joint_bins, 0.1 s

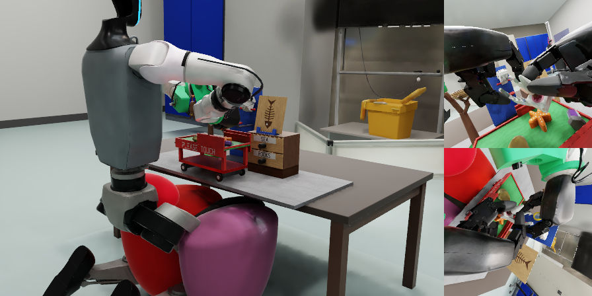R joints -56 -58 95 -31 57 -6 -71, 272 -9 208, 22 90 -36, 94 -10 33, 12, tips 6 77 129, 4 98 123, -42 41 60. L joints -81 51 -104 -20 0 35 38, 331 8 195, 50 -20 -84, -36 83 -42, 41, tips 2 -61 131, -2 -111 127, -42 -40 59. Camera -521 -933 352, 66 72 -20, 74 -67 0

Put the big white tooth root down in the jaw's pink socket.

128 128 128 128 128 128 128 0 128 128 128 128 128 128 128 128 128 128 128 128 128 128 128 128 0 128 128 128 128 128 128 128 128 128
